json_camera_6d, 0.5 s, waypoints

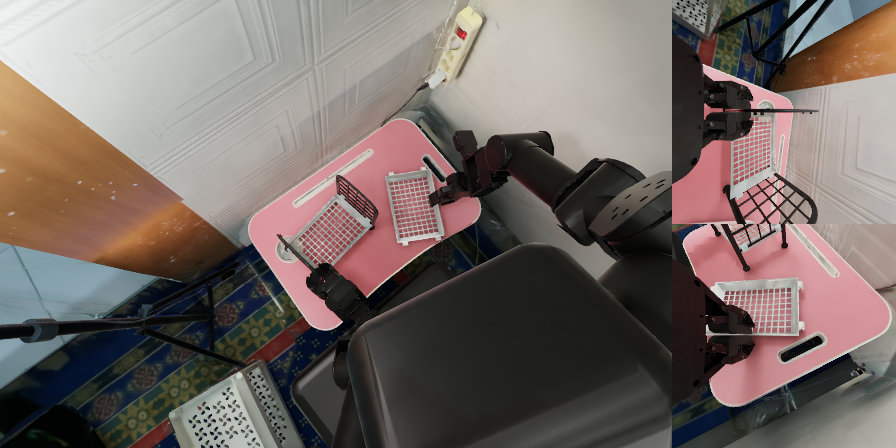R 294 -66 1172, -27 26 93, 95 -9 30, 2. L -50 129 1042, -54 -37 75, 69 -71 16, 5. Camera 1153, -1 -23 -97
{"right": {"position": [0.294, -0.066, 1.172], "rotation": [-0.156, -0.963, 0.220, 0.950, -0.086, 0.300], "gripper": 0.002}, "left": {"position": [-0.050, 0.129, 1.042], "rotation": [-0.475, -0.606, -0.638, 0.692, -0.705, 0.155], "gripper": 0.005}}

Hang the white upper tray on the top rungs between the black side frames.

{"right": {"position": [0.302, -0.076, 1.122], "rotation": [-0.094, -0.969, 0.228, 0.959, -0.026, 0.284], "gripper": 0.000}, "left": {"position": [-0.050, 0.129, 1.042], "rotation": [-0.474, -0.607, -0.638, 0.692, -0.704, 0.156], "gripper": 0.000}}
